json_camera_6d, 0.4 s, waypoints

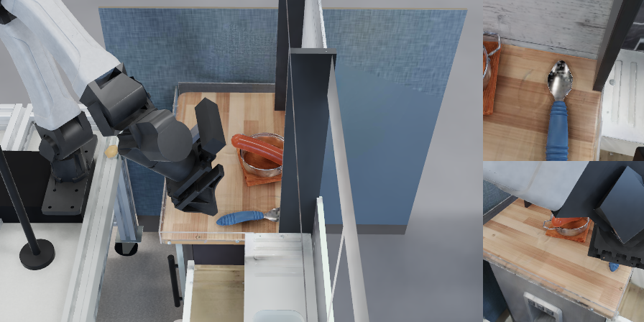R -55 67 1073, 72 39 57, 17 70 -69, 41. Camera 881, 0 -70 -72
{"arm": {"position": [-0.055, 0.067, 1.073], "rotation": [0.669, -0.595, -0.445, 0.167, 0.703, -0.691], "gripper": 0.041}}

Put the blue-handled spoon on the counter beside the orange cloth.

{"arm": {"position": [-0.004, 0.092, 1.099], "rotation": [0.666, -0.600, -0.443, 0.188, 0.710, -0.679], "gripper": 0.042}}
